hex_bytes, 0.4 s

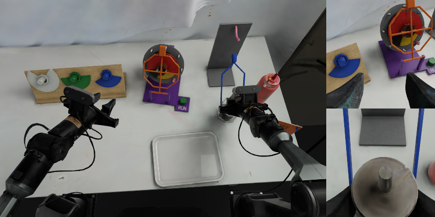R 268 745 368, -5 72 69, 100 0 7, 49. L -180 593 299, 35 51 79, 92 0 -40, 45. Camera 871, -1 91 42, 100 1 0

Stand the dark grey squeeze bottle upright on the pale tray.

8178037E77EC80780D9A380080080080080080089F
